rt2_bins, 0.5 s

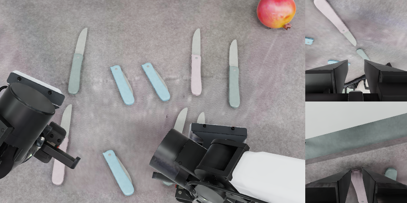R 146 -113 18, 13 -4 -99, 24 97 0, 19. L 241 146 112, 55 -10 -83, 49 84 23, 26. Camera 2 -15 723, 41 -2 -91, -1 -100 2

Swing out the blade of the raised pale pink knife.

0 128 129 126 129 127 128 255 132 137 126 113 157 148 183
